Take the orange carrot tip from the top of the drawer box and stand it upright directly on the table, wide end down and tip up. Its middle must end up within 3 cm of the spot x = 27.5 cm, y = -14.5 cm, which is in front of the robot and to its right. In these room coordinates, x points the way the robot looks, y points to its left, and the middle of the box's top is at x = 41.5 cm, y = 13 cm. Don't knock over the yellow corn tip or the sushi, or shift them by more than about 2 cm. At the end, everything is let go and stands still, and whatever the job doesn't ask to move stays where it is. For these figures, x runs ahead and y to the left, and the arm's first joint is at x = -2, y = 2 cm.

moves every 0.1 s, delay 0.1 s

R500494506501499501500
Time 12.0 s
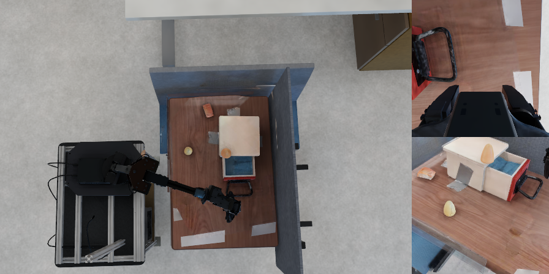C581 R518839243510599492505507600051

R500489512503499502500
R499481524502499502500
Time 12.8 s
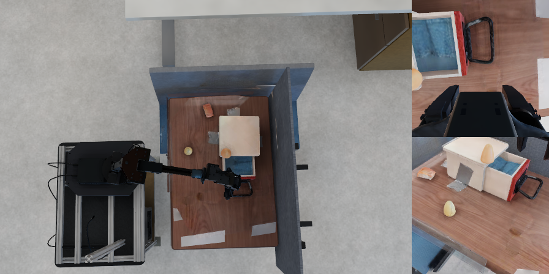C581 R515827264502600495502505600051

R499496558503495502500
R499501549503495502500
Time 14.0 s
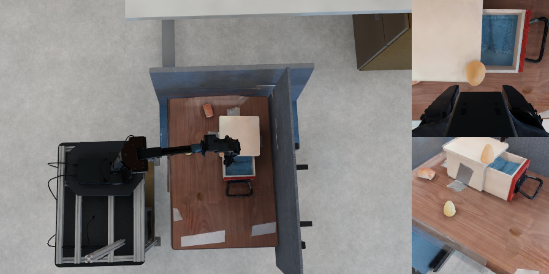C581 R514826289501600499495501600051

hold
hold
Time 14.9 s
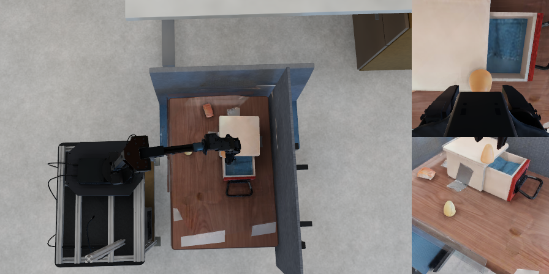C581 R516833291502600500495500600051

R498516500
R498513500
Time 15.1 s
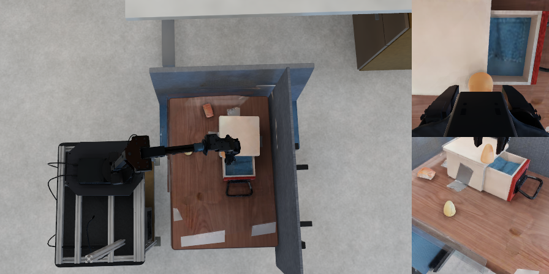C581 R516836291502600500495500600051

R498508500500500501460
R497504500500500501460
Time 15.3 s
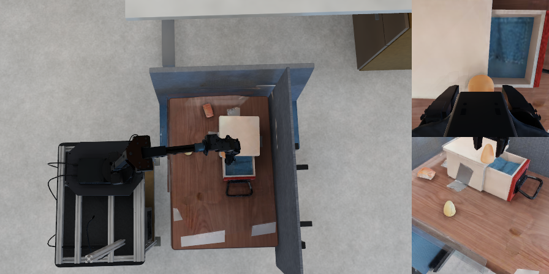C581 R516838291502600500495500600044

R498502499500501501463
R498503499499500501473
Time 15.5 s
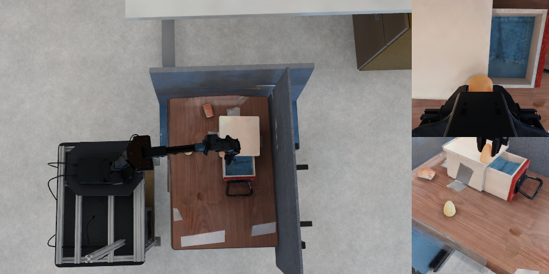C581 R516838291502600500495500600028

R498502500499500500473
R498502499500500500473
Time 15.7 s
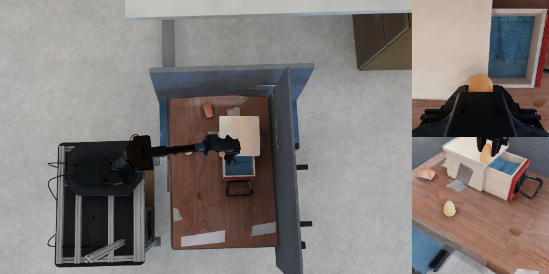C581 R516838291502600500496500600028

R498502500
R498502499
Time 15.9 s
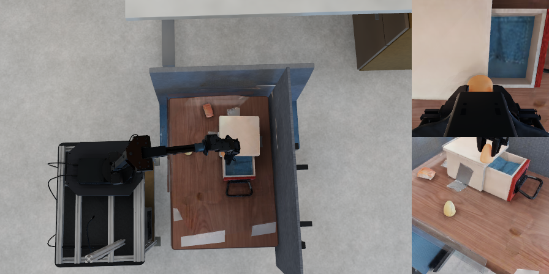C581 R516838291502600500496500600028

R499502499
hold
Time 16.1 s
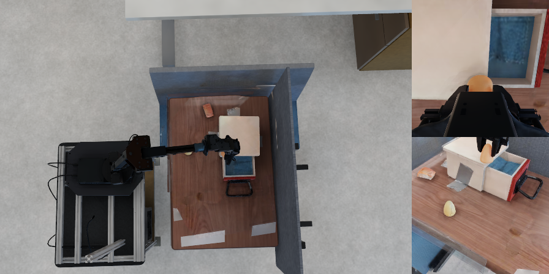C581 R516838291503600500496500600028

R499494499
R499487499
R497476493
R497466486
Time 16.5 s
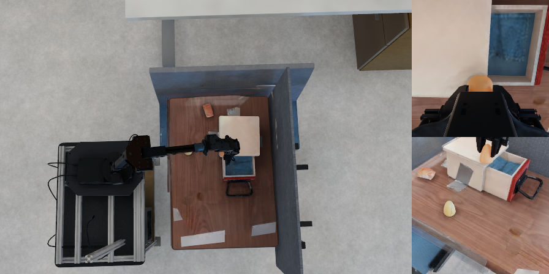C581 R514838290499600500496500600028

R492468469
R489471454500501496490
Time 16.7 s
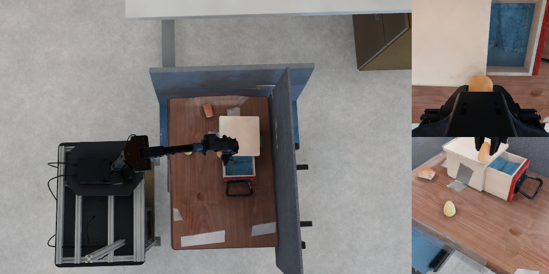C581 R512834290497600499493501600028

R485482439500504497490
R482493433500505498490
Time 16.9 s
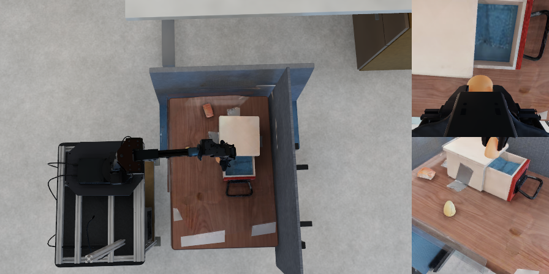C581 R510830282499600499490501600028

R481501433500506498490
R481504434500506498490
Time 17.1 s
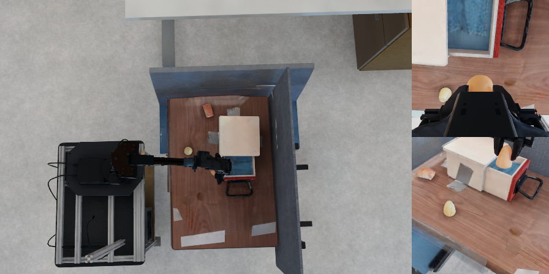C581 R506831272498600499490501599028

R481510436500506498490
R481515437500506497490
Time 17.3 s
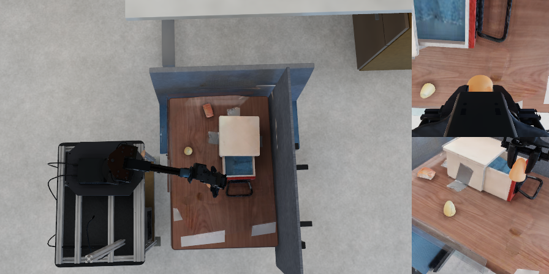C581 R502833261498600499490501600028

R481523442500506498490
R482530445500506499490
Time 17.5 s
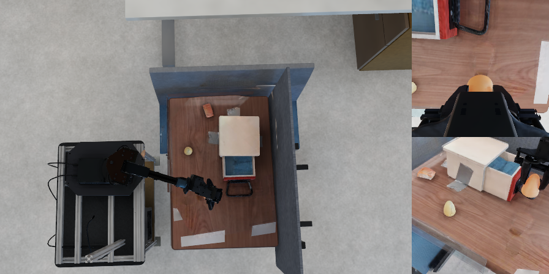C581 R499837252499600499490501600028

R485535456500505499490
R486542466501505500490
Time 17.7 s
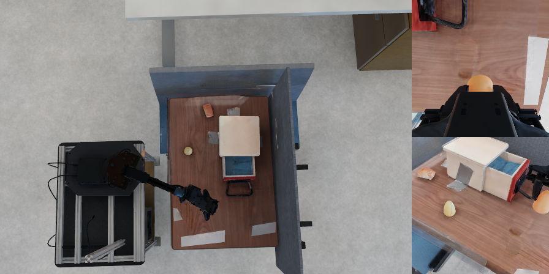C581 R497843243501600498491502600028

R491540478501504501490
R493536485501503501490
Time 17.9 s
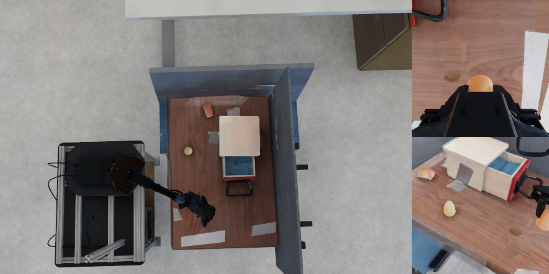C581 R495851239501600499492502600028

R496527490
R497520491
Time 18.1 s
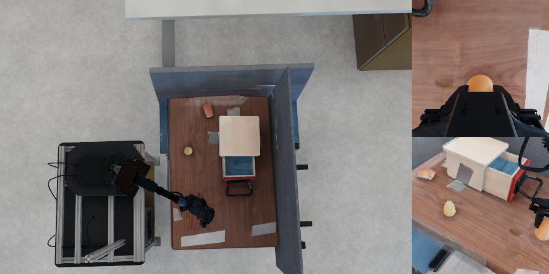C581 R495858238501600499492501600028

R498513492
R498509492
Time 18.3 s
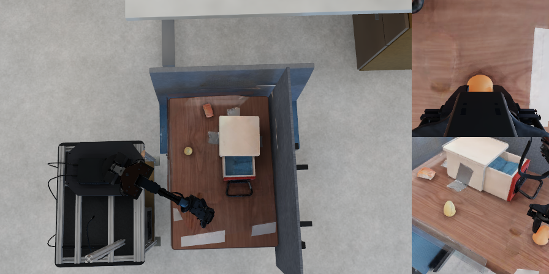C581 R495861238500600499492501600028

R498506492
R499504492
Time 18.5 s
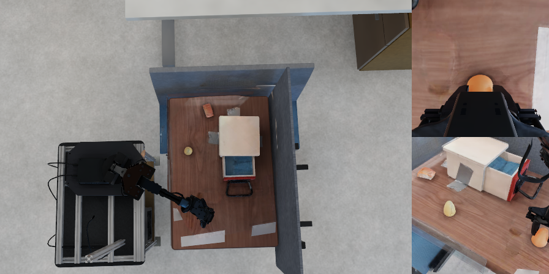C581 R495863238500600499492501600028

R499503492
R498503492
